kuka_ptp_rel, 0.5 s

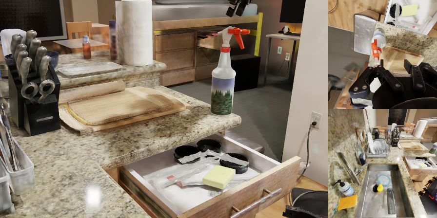R joints -15 -6 -37 -108 10 122 -35, 402 -466 365, 34 -12 -93, 37 93 2, 59. Camera 306 559 423, 29 -89 -35, -95 -31 0

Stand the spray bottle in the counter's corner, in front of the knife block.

PTP_REL {A1 -1.66, A2 2.27, A3 0.23, A4 2.43, A5 1.54, A6 -1.08, A7 -1.40}
GRIP(59.2)
